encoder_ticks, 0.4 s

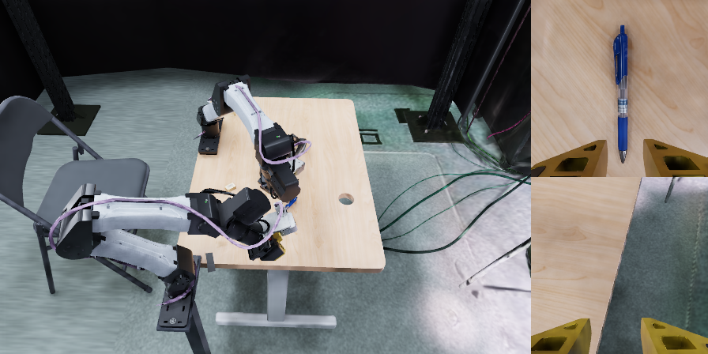R joints 14 49 32 -29 0 0, 257 -244 140, 67 17 -72, 25 -97 -1, 29. L joints -60 138 131 -89 -17 -116, 262 -46 100, 19 24 -95, 82 -57 2, 21. Camera 241 -775 953, -2 68 -73, 100 4 0
2212,2611,2415,1718,2049,2052,29,1366,3620,3535,1031,1860,730,21

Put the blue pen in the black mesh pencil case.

2212,2611,2415,1718,2049,2052,30,1356,3678,3591,999,1851,710,20
